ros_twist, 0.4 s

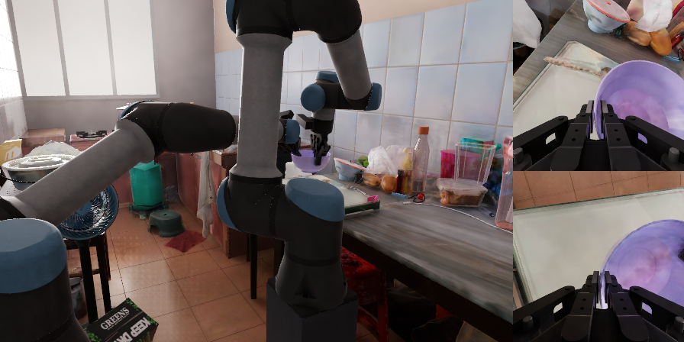R 440 -585 164, 19 -5 -98, 96 -22 20, 6. L 570 -580 158, 3 -67 -75, -91 -33 25, 8. Camera -535 154 430, 86 -44 -25, -45 -89 0

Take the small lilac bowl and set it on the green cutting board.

right_twist: {linear: {x: -0.001, y: 0.002, z: 0.006}, angular: {x: 0.00, y: 0.00, z: 0.00}}
right_gripper: {position: 0.041}
left_twist: {linear: {x: 0.000, y: 0.000, z: -0.001}, angular: {x: 0.00, y: 0.00, z: 0.00}}
left_gripper: {position: 0.000}
